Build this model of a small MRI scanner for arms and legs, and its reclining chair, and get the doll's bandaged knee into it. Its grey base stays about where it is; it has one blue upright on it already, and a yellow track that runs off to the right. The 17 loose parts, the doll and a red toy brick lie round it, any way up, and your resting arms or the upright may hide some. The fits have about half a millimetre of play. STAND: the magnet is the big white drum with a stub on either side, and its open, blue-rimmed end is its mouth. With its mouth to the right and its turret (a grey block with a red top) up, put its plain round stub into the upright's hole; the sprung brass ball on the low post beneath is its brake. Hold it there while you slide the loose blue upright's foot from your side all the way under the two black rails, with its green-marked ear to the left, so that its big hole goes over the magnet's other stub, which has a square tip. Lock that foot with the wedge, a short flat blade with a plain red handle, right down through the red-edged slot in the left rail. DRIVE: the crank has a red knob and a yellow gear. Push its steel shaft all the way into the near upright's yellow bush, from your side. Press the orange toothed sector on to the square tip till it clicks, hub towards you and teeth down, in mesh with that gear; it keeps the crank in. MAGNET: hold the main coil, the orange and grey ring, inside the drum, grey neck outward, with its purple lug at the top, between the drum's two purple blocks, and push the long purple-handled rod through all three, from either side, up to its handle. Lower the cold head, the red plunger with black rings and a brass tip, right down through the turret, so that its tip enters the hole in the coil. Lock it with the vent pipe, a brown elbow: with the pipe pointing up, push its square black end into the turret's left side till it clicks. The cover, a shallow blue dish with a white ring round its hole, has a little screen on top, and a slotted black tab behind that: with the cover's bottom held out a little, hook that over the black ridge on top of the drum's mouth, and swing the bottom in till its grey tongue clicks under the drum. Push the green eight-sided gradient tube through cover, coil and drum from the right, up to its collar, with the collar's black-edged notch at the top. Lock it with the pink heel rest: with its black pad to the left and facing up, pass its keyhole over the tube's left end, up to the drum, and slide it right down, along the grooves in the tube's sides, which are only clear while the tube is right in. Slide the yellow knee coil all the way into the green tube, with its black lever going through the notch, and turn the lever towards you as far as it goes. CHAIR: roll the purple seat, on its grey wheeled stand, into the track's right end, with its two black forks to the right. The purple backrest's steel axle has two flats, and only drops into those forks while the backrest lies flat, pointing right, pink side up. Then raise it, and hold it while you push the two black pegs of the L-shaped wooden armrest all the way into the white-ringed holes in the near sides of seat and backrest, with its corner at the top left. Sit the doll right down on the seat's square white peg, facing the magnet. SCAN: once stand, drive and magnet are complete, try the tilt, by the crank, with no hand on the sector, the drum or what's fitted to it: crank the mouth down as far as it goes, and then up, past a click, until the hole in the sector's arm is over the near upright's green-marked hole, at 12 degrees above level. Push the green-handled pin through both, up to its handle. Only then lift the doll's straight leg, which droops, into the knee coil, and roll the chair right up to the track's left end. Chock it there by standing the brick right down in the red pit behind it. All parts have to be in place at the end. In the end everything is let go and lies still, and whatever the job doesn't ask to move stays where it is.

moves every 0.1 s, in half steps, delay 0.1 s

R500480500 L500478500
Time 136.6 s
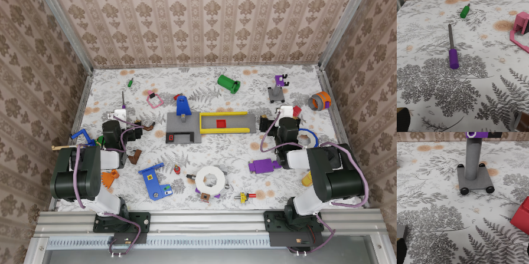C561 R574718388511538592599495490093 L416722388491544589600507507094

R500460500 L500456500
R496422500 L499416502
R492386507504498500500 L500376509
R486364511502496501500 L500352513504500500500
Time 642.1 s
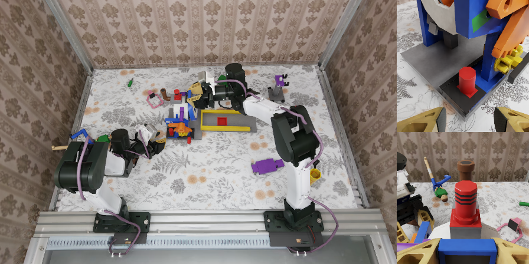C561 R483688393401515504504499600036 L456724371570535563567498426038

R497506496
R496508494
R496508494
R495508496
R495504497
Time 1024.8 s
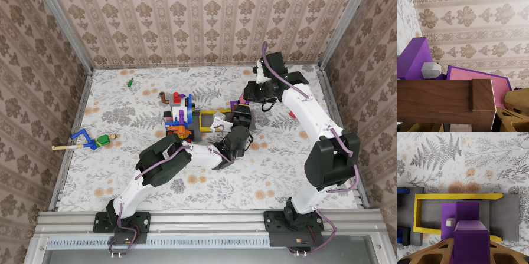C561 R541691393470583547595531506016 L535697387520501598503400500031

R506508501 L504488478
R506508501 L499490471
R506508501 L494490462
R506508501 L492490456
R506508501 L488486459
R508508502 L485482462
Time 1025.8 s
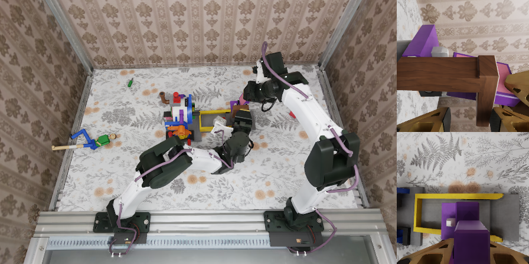C561 R541691393470583547595531506016 L535699382522501598503400500031

R508508502 L481480465
R508508502 L481470475503494495500
R508508502 L478460485503492493500
R508508502 L479458488504492491500
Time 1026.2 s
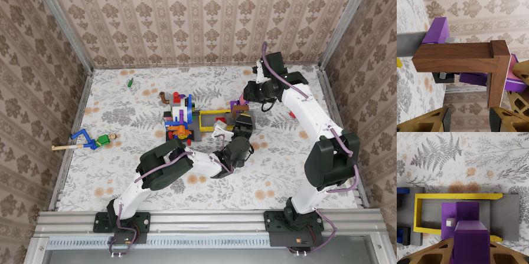C561 R541691393470583547595531506016 L536701378523502597506400501031

R508508502 L479458488504494491500
R508508502 L480458486504494491500
R508508502 L484460488504496491500
R508508502 L491468491503496493500
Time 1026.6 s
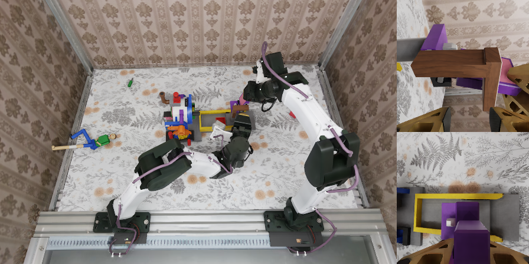C561 R541691393470583547595531506016 L534699378521502598505400501031

R508508502 L495484496
R508508502
R508508502 L500508500
R508508502 L502506501
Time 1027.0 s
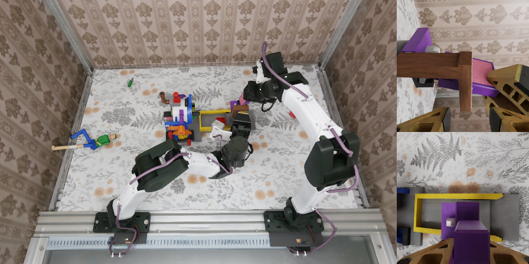C561 R541691393470583547595531506016 L533695377519499598501400499031

R508508502 L502506501
R508508502 L502506501
R508508502 L502506501
R508508502 L502506501
R508508502 L502506501
R508508502 L502506501
R508508502 L502506501
R508508502 L504506511
R508508502 L503506521
R508508502 L503506521
R508508502 L508506526502500501500
R508508502 L510506531
R508508502 L510506536
R508508502 L512512530
R508508502 L514518527
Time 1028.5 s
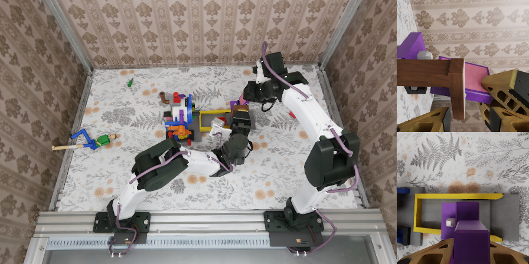C561 R541691393470583547595531506016 L533694379518498598501400498031

R508508502 L516522527
R508508502 L516520532
R508508502 L515522529
R508508502 L515522525
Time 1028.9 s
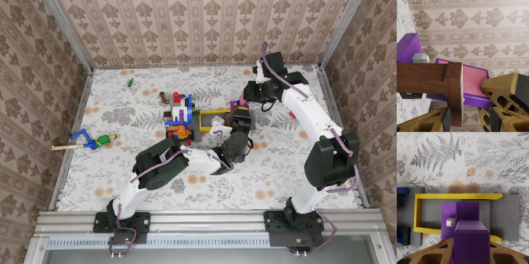C561 R541691393470583547595531506016 L533693381518497598499400497031

R508508502 L513524519499502506500
R508508502 L513524519499502506500
R508508502 L514524518499502506500
R508508502 L514524518
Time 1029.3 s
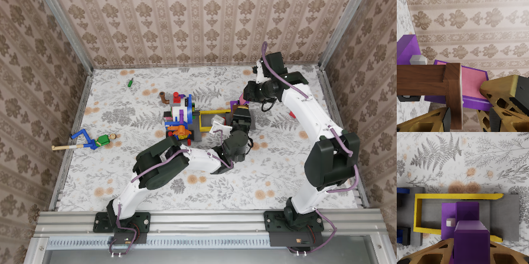C561 R541691393470583547595531506016 L534693382518497598500400497031

R508508502 L508522515
R508508502 L503514508
R508508502 L504502502
R508508502 L504498500
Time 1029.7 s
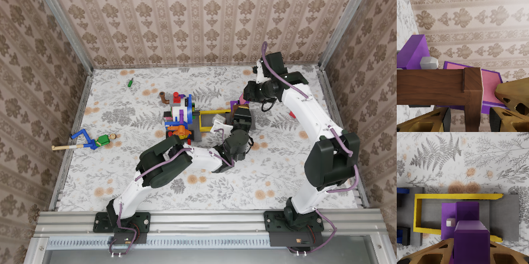C561 R541691393470583547595531506016 L534696384518498598502400498031

R508508502
R508508502
R508508502 L501504498
R508508502
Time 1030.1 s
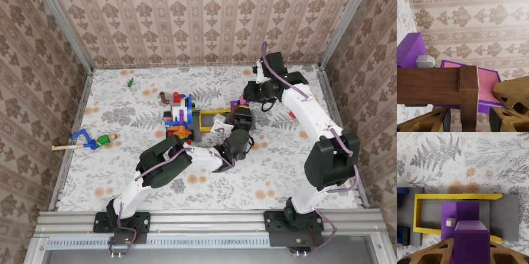C561 R541691393470583547595531506016 L535696384519498598502400498031

R508508502
R508508502
R508508502 L501502498500500500469
R508508502 L499502497500500500469
R506508501 L498500499500500500488
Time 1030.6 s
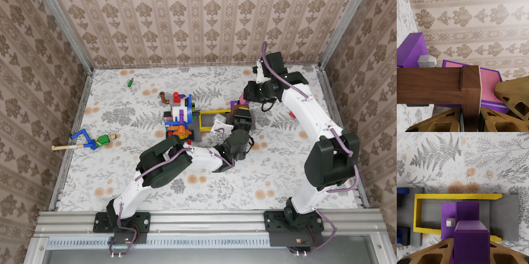C561 R541691393470583547595531506016 L535696384519498598502400498011

R508508502 L498500499500500500491
R508508502 L498502499500500500491
R508508502 L498500499500500500491
R508508502
R508508502
R508508502
R508508502
R508508502
R508508502
R508508502
R508508502
R508508502
R508508502
R506508501
R508508502
R506508501
R506508501 L499502502
R508508502 L499502506
R508508502 L500500509
R508508502 L499500511
R508508502 L499500511
R506508501 L499500511
R506508501 L499500511
R508508502 L499500511
R508508502 L500500509
R506508501 L500500509
R506508501 L500500509
R506508501 L500500509
R508508502 L500500509
R506508501 L500500509
R506508501 L501500507
R506508501 L501500507
R508508502 L501500507
R508508502 L502502505
R506508501 L501502507
R506508501 L502502505
R506508501 L502500505
R506508501 L502502505
R506508501 L502500505
R506508501 L502500505
R506508501499502497521 L502502505
R506508501499502497521 L502502505
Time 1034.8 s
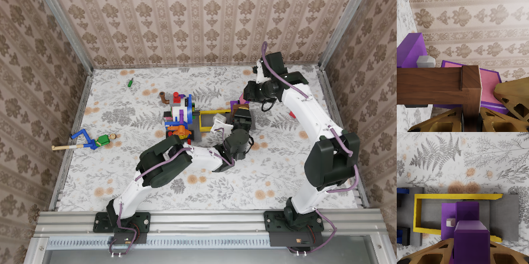C561 R541691393471584547595529506019 L535696384519498598502400498010

R504506500498502499517 L500502504
R494484499505502509500
R494480499505504509500
R494480499505504509500
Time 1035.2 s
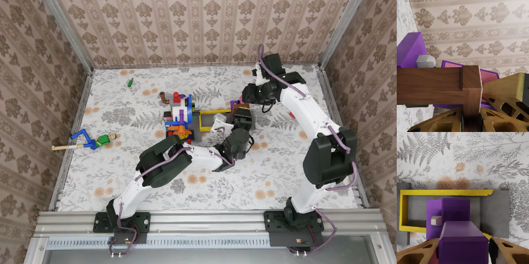C561 R543695392475586544597525506036 L535696385520498598504400498011

R499462493506504510500 L498500504
R507448486506504510500 L496500503
R513430477506502510500 L496500503
R516418470505502509500 L496500503
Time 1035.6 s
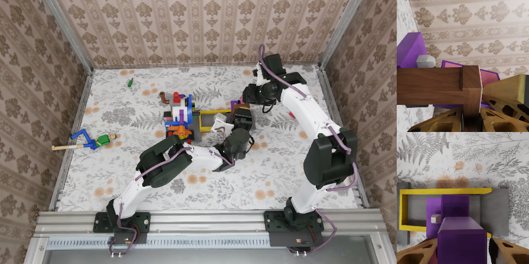C561 R543694391475586544597525505036 L535696385520498598504400498010

R510426478506500507500 L496500503
R504436486507500508500 L494500504
R499450493508498506500 L495500502
R495456497508498506500 L495500502
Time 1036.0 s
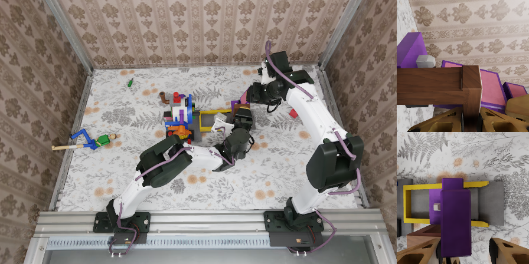C561 R546690389475587543596526503036 L536696385521498598504400498010

R495456497508498506500 L495500502
R495456497510498507500 L495500502
R493460501510498507500 L494500504
R492470503508498506500 L495500502
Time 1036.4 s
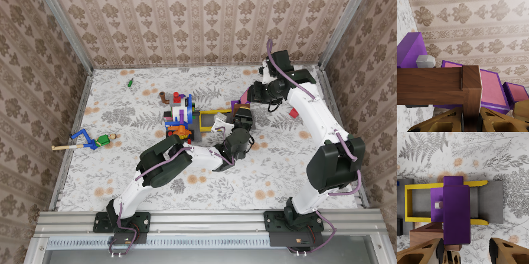C561 R546687388475586544596526503036 L536696385521498598504400498010

R493484506505498504500 L495500502
R492498503 L495500502
R495504502 L495500502
R495504502 L495500502
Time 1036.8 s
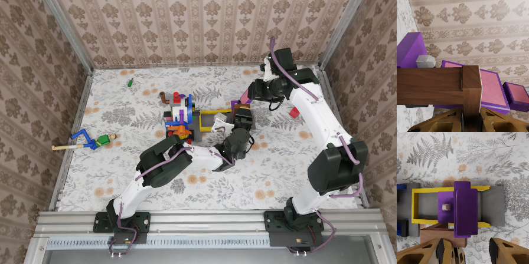C561 R546684388474584547596528504036 L536696385520498598504400498010

R497504501 L495500502
R499504502 L495500502
R499504502 L495500502
R499504502 L495500502
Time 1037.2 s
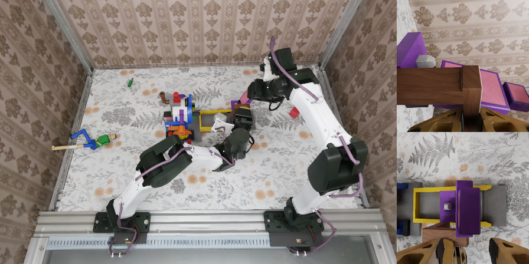C561 R545684388473584546596528504036 L536696385520498598504400498010

R499504502 L495500502
R499504502 L495500502
R499504502 L495500502
R499504502 L495500502
R499504502 L500500500
R499504502 L507500499500498496491
R499504502 L507500499
R499504502 L512500499
R499504502 L517500497
R499504502 L521500497
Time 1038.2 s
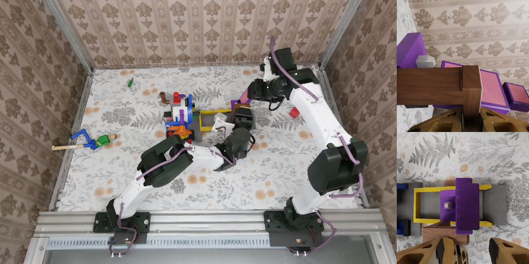C561 R545684388473584547596528504036 L536696386518498598503400498010

R500504500 L524500496
R500506500 L521500492499506497491
R500506500 L520500492499506497491
R500506500 L519500489500508496491
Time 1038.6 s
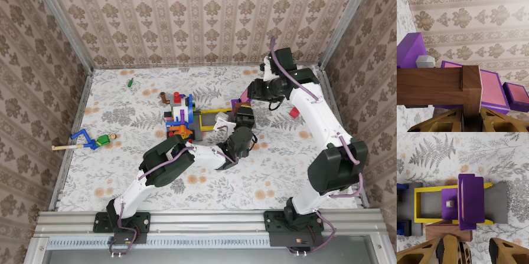C561 R545683389473584547596529505036 L537696387516498599504400498010

R500506500 L519500489500508496491
R501506498 L517500488500508496491
R501506498 L517500488500508496491
R500504500 L517500488500508496491
L517500488500508496491
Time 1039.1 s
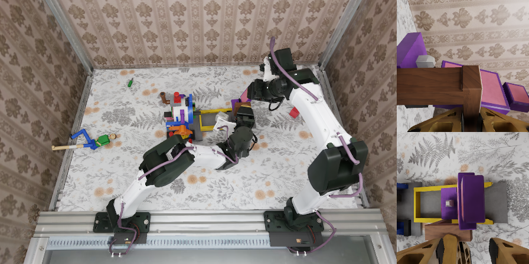C561 R545684388473584547596528504036 L537696387516498599504400498010

L517500488500508496491
L517500488500508496491
L517500488500508496491
L517500488500508496491
L517500488500508496491
L509500495499504497491
L501500503501500498491
L502498501501500498523
L502498501501502498523
L501500498499500497517
L506494487
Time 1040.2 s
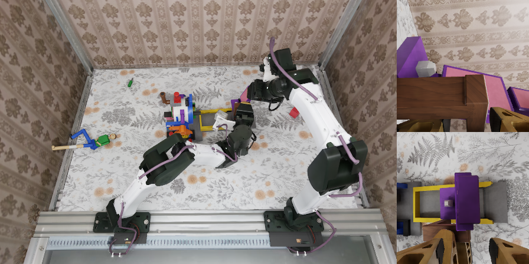C561 R545684388473584546596528504036 L536697389516499599504400498032

L511492477
L511492477
L506492468
L505492456501502498500
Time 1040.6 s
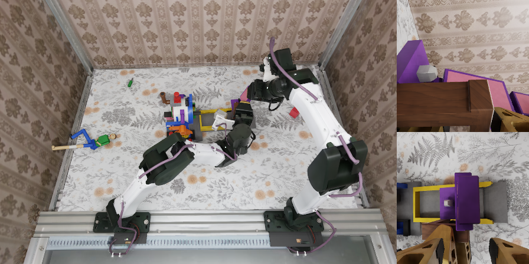C561 R545684388473584546596528504036 L536697389516499599504400498032

L504492460
L495492460
L486484465
L481480469503494495500
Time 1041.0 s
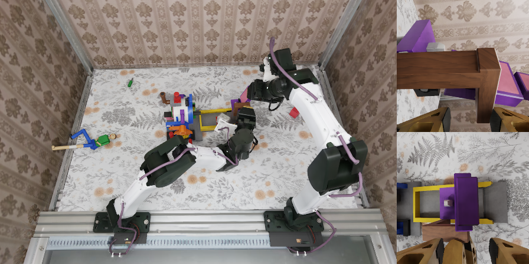C561 R545684388473584546596528504036 L538699385520500598505400499032

L481480466502494496500
L481480465
L482480463
L483480461
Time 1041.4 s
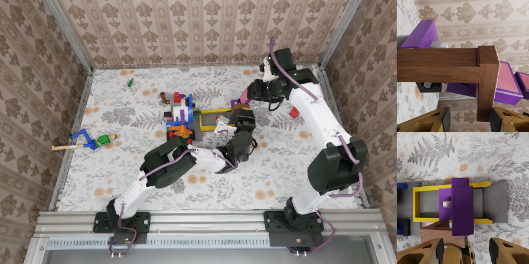C561 R545684388473584546596528504036 L538699383519499598504400498032

L483476461
L481464471503496495500
L481458480503494493500
L480452486504494491500
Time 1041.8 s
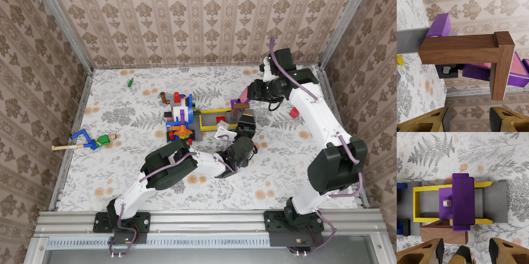C561 R545684388473584546596528504036 L538703379520501598507400500032

L482450487505494489500
L482450487505496489500
L482448487505496489500
L486450487505496489500
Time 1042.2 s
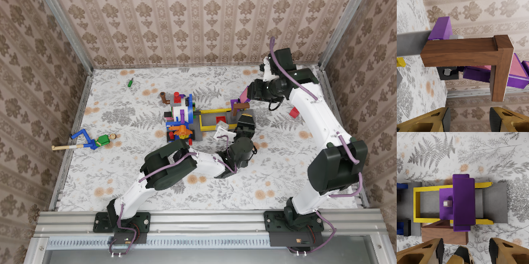C561 R545684389473584546596528504036 L536701379518501598507400500032

L491462491504498491500
L495484496
L498504499
L500510500
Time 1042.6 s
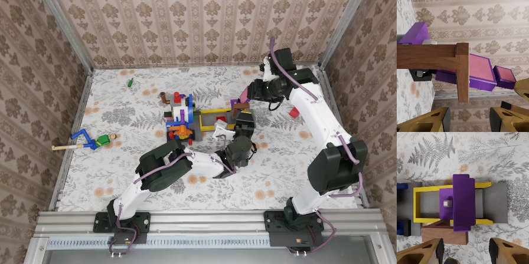C561 R545684389473584546596528504036 L535695378517498598501400498032

L502510501
L502508501
L502508501
L502508501
L502508501
L502508501
L502508501
L502508501
L486502493499498511500
L471498486499496521500
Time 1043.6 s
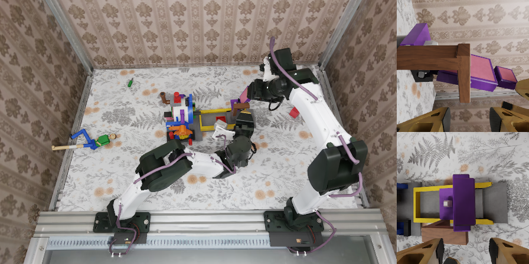C561 R545684389473584546596528504036 L535696377517498598503400498032

L451488477497494534506
L437462470499494539506
L428446466499494544507
L423452466498492550500
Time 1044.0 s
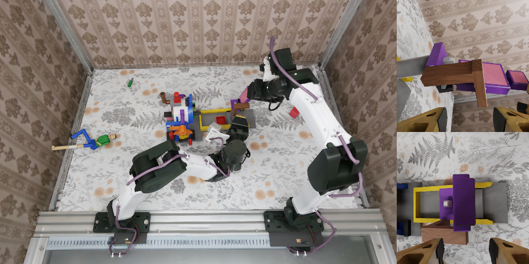C561 R545684389473584546596528504036 L528697374516503599520402500038

L424470468495492557506
L424486468491492562500
L421492471490492564506
L416492476487492565505
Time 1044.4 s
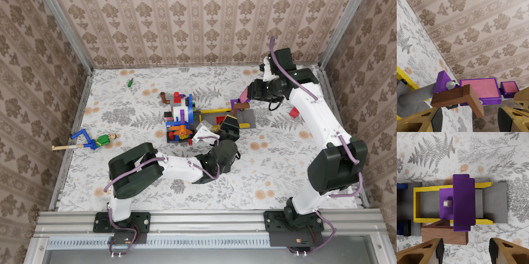C561 R545684389473584546596528504036 L516691369512508599543410502045

L416494476487494565506
L415498478484494566500
L415504479483494567506
L414506481483494567505
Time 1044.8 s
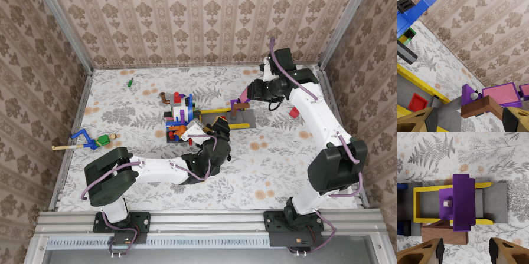C561 R545684389473584546596528504036 L505687365508516598565424507052

L411508482481496568507
L408508483479496568505
L407506487479496568507
L407506491477498567505
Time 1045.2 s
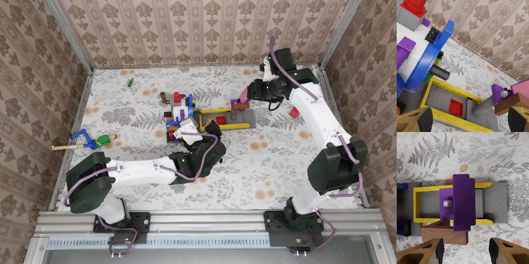C561 R545684389473584546596528504036 L494687361503526596585449512061

L408504494475500566506
L412500494473502562500
L438496495479502543500
L448490497479502539505
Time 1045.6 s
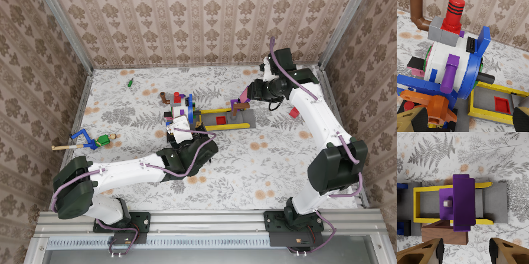C561 R545684389473584546596528504036 L483688361495535593595474515066

L452488499481504535505
L451482501482502533500
L460480501487502523500
L467478500489502519500
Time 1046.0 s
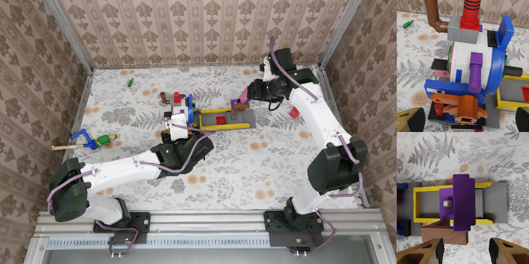C561 R545684389473584546596528504036 L477689361490542590599492515071

L469480501490502515500
L468478502490500515500
L468476502491500514500
L470474503491500514500
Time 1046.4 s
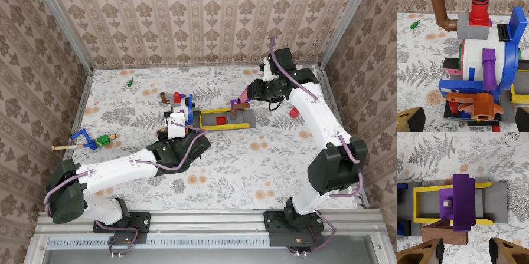C561 R545684389473584546596528504036 L474689360488546588599502513071

L470476503491500514500
L474476503493500510500
L479476501496498505500
L484476501
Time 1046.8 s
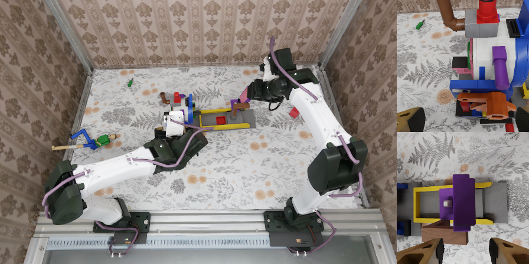C561 R545684389473584546596528504036 L471689361485549586599510511071

L488474501
L488474503
L489472504
L490478502
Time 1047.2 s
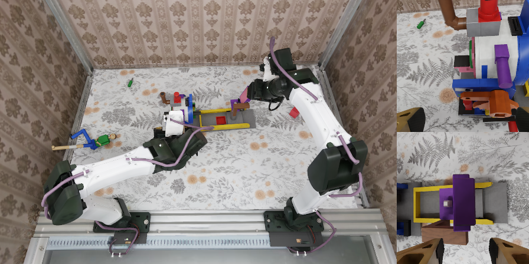C561 R545684389473584546596528504036 L471689360485550585599511511071

L493488501
L496498500
hold
hold
